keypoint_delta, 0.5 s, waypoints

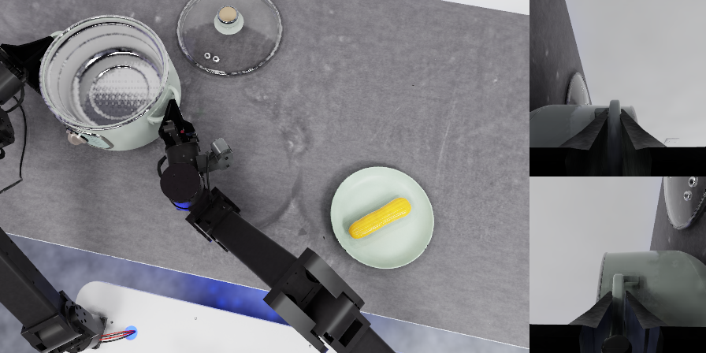R -169 690 324, -23 -1 97, -1 100 0, 9. L -417 691 455, 67 0 74, 1 -100 -2, 9. Camera 806, 0 96 26, 100 0 0

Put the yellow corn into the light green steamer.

R500505499500461501502547500 L500505498499452503501554500
